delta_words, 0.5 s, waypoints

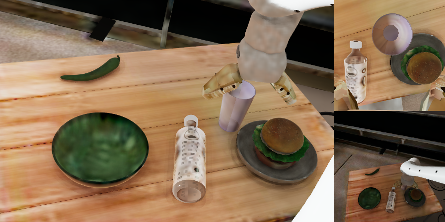R 243 573 681, 0 100 0, 100 0 6, 167. Camera 704, 9 67 74, 99 -13 0

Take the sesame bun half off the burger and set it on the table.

R right 91 down 34 near 18 cw 5
